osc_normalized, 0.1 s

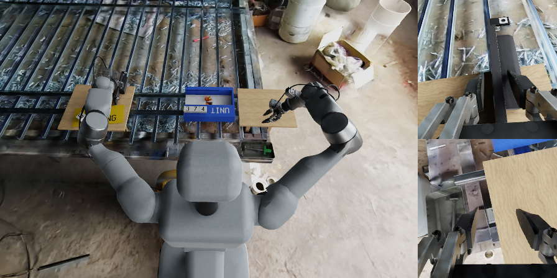R 565 -313 174, 11 52 -85, 98 -21 0, 52. L 811 553 154, 71 12 -70, 0 -99 -17, 31. Camera -197 8 1206, 51 -1 -86, 2 -100 3

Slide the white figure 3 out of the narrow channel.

[-0.003, -0.001, -0.001, 0.000, 0.000, 0.000, -0.04, -0.002, -0.001, 0.005, 0.000, 0.000, 0.000, 0.36]
